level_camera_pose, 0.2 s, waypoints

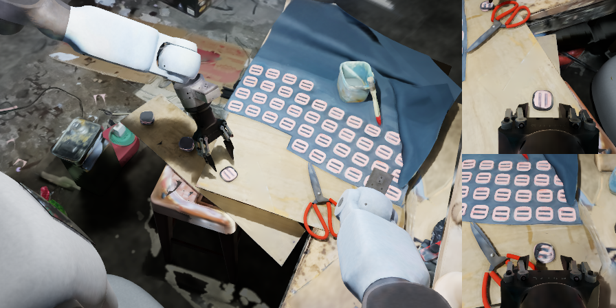R 312 924 452, 25 86 43, 86 0 -51, 58. L -20 925 593, 33 87 -38, -75 0 -66, 57. Camera 963, 0 83 56, 100 0 0
R578731363525586543586500449058 L495731398533587462425500434057

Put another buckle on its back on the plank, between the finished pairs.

L495731398533587463425500433057
